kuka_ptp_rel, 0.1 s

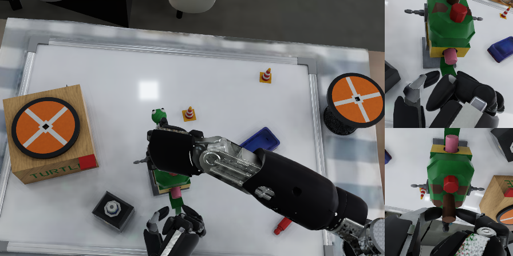R joints -96 -24 62 -79 60 -36 29, 393 79 165, 45 21 -87, -42 91 0, 17, tips 17 26 146, -1 66 139, -6 41 89, -15 37 86, -37 37 81. L joints -31 24 -55 -113 -148 15 -41, 305 52 85, 81 2 -59, 20 -95 23, 26, tips 41 22 135, 56 70 124, 45 47 85, 53 47 79, 68 35 63. Camera 133 65 881, 39 -3 -92, 12 -99 8

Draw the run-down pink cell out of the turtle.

R: GRIP(0.0)
L: PTP_REL {A1 0.64, A2 -0.02, A3 0.95, A4 -0.62, A5 1.74, A6 2.53, A7 1.33}
L: GRIP(31.9)
